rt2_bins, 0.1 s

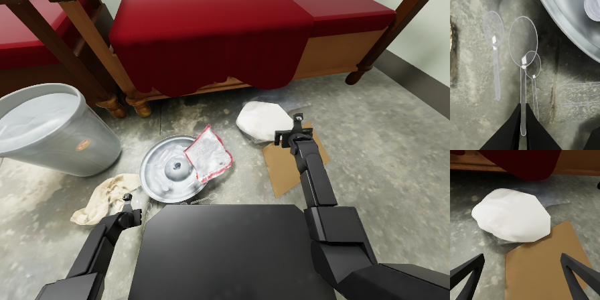R 603 -264 295, 84 -7 -54, 1 -99 14, 99. L 273 428 66, 19 2 -98, 20 -98 2, 6. Base. Camera 218 25 815, 49 -1 -87, 0 -100 1

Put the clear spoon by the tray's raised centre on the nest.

0 128 128 128 128 128 128 2 128 132 126 129 129 129 255 128 128 128
